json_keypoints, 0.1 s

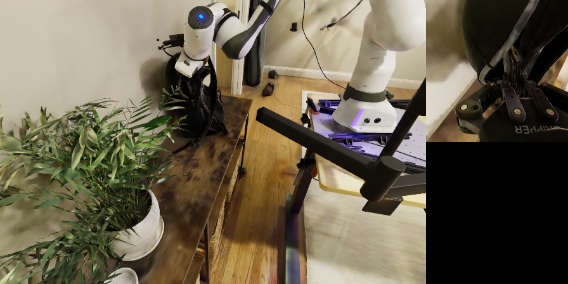R 650 31 299, 31 -55 -78, -85 -52 3, 23. Camera 340 848 656, 20 -76 -62, -97 -26 0
{"arm": {"points": [613.1, 96.4, 392.3, 668.0, 41.9, 298.2, 631.7, 19.8, 299.4]}}

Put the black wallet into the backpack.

{"arm": {"points": [629.1, 90.7, 377.9, 677.8, 31.8, 284.8, 660.9, 21.1, 284.9]}}
